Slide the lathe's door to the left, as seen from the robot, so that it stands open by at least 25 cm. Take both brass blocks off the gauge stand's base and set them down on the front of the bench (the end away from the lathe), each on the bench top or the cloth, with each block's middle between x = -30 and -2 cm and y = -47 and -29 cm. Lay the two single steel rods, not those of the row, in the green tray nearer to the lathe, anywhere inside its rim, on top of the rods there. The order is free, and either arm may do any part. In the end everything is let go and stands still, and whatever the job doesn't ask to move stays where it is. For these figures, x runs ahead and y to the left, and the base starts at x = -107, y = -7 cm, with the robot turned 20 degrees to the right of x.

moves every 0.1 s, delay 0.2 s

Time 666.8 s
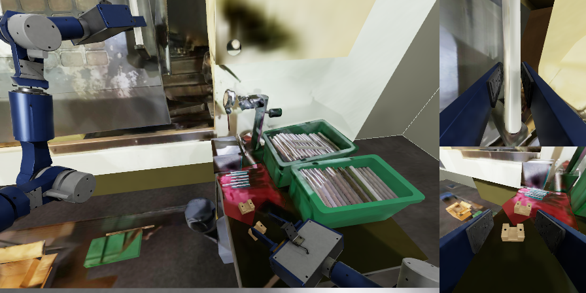C543 R530631314444543571579500561062e643603271 L440525418541509591587468463025e409580311 E500541

L486500499
L485500499
L485500498
L485500498
L484500498e484501498
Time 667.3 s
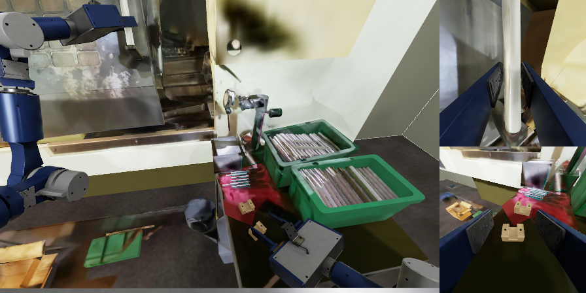C543 R530631314444543571579500561062e643603271 L433525417542509590587468463025e404580311 E500541

L484500498e483501498
L484499498
L486499499
L488500499
L489500499
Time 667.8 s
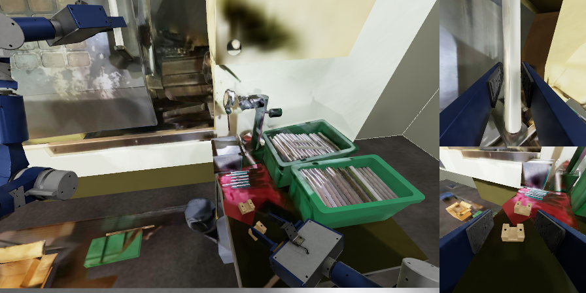C543 R530631314444543571579500561062e643603271 L426525416542509590587468463025e398580310 E500541

L489499499
L490499499
L491500499
L492500499e489501498
L492500499e489501498
